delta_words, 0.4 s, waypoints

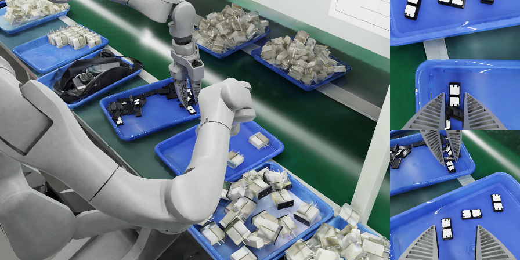R 37 843 997, -16 79 59, 98 6 19, 61. L -24 870 1199, 7 100 4, -88 8 -46, 27. Camera 910, -1 64 77, 100 1 0

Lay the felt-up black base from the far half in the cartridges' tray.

R right 42 up 13 near 4 tipnear 7 cw 19 tipleft 6 open 1 L down 12 close 1
